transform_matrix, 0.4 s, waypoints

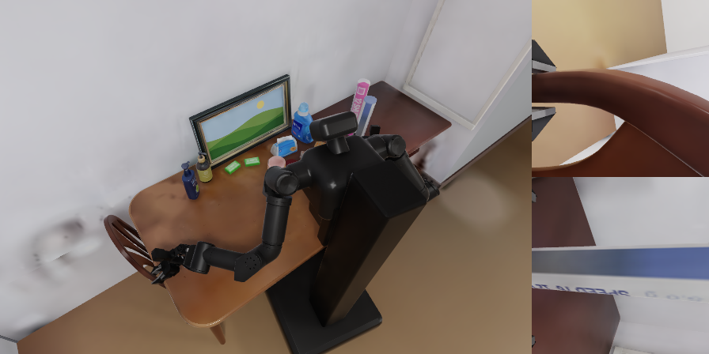R 371 -471 150, 88 -41 -25, -42 -91 0, 107. L 48 792 24, -4 82 -56, 100 2 -4, 34. Camera -600 533 1359, 58 -24 -78, -38 -92 0
right matrix: 0.231 -0.423 0.876 0.371 -0.107 -0.906 -0.409 -0.471 0.967 0.001 -0.254 0.150; gripper: 0.107
left matrix: 0.020 0.999 -0.043 0.048 0.565 0.024 0.825 0.792 0.825 -0.040 -0.564 0.024; gripper: 0.034

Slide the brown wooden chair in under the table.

right matrix: 0.229 -0.424 0.876 0.371 -0.107 -0.905 -0.411 -0.471 0.967 0.000 -0.253 0.150
left matrix: 0.024 0.999 -0.034 0.049 0.564 0.015 0.826 0.790 0.825 -0.039 -0.563 0.025; gripper: 0.000
